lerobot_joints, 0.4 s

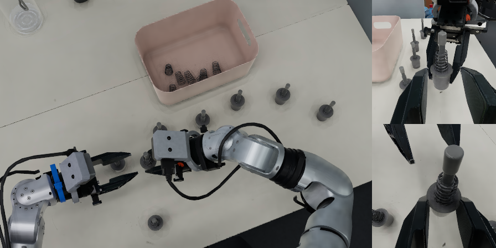R joints -46 -41 34 -18 41 50 32, 283 16 111, 19 80 -57, 97 -24 -1, 26. L joints -37 56 -30 6 -50 5 -64, 282 55 149, 4 -98 -18, -100 -4 2, 33. Camera 73 17 954, 29 -10 -95, -32 -95 0
{"right_j1.pos": -46.1, "right_j2.pos": -40.8, "right_j3.pos": 34.0, "right_j4.pos": -18.3, "right_j5.pos": 40.5, "right_j6.pos": 49.6, "right_j7.pos": 31.7, "right_grip.pos": 32, "left_j1.pos": -37.2, "left_j2.pos": 55.6, "left_j3.pos": -30.0, "left_j4.pos": 6.4, "left_j5.pos": -50.4, "left_j6.pos": 5.2, "left_j7.pos": -64.5, "left_grip.pos": 40}

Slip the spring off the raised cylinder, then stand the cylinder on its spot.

{"right_j1.pos": -46.1, "right_j2.pos": -40.9, "right_j3.pos": 34.0, "right_j4.pos": -18.2, "right_j5.pos": 40.6, "right_j6.pos": 49.5, "right_j7.pos": 31.7, "right_grip.pos": 15, "left_j1.pos": -37.1, "left_j2.pos": 51.7, "left_j3.pos": -31.2, "left_j4.pos": 7.5, "left_j5.pos": -48.7, "left_j6.pos": 3.8, "left_j7.pos": -62.8, "left_grip.pos": 42}
